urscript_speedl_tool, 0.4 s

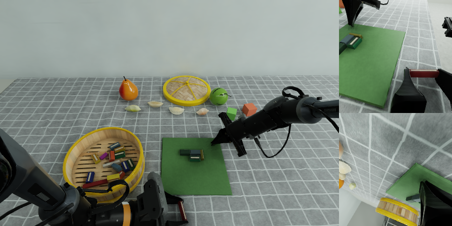R 153 488 379, -60 79 9, 31 34 -89, 0. L 24 486 166, 84 49 21, 24 1 -97, 47. Camera 507, 0 68 73, 100 0 0

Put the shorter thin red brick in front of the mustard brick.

speedl(in_tool([0.000, 0.000, 0.000, 0.00, 0.00, 0.00]), a=5) # right
rq_move(255) # right
speedl(in_tool([-0.002, 0.001, 0.000, 0.00, -0.01, 0.01]), a=5) # left
rq_move(149) # left
